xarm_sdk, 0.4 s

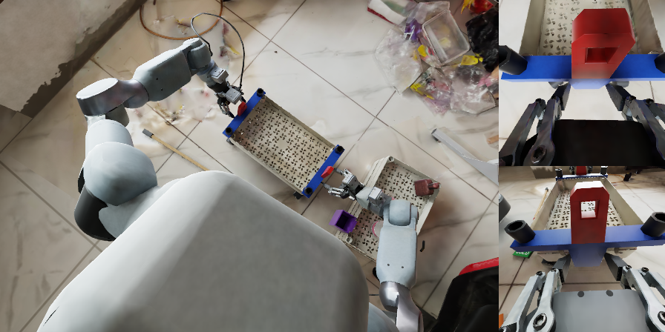R 364 -156 97, 10 80 -59, 99 -11 1, 64. L 406 252 96, -7 -60 -80, -99 11 0, 64. Camera 91 18 1181, 14 8 -99, 52 -85 0
right.set_servo_cartesian([364.2, -156.4, 96.9, 178.9, -54.1, 84.5])
right.set_gripper_position(535)
left.set_servo_cartesian([406.3, 252.4, 96.2, 179.8, -37.2, -96.1])
left.set_gripper_position(536)

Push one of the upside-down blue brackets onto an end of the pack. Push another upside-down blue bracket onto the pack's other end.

right.set_servo_cartesian([363.6, -143.8, 95.8, 179.4, -54.1, 84.1])
right.set_gripper_position(228)
left.set_servo_cartesian([403.2, 239.8, 95.2, 179.8, -37.3, -96.3])
left.set_gripper_position(230)
